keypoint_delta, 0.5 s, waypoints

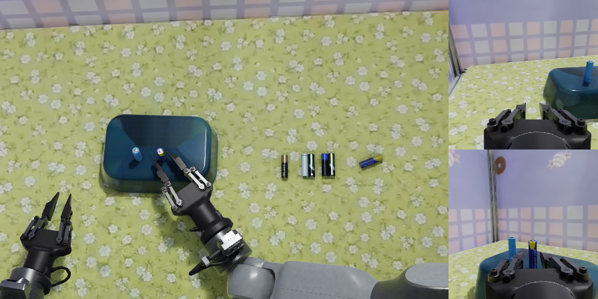R -122 1136 358, -59 3 81, 81 0 59, 30. L -313 1152 280, 14 34 93, 99 0 -15, 25. Camera 1223, 0 95 31, 100 0 0

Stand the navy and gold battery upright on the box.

R536482475511513512524522509 L500500500504500499495500501
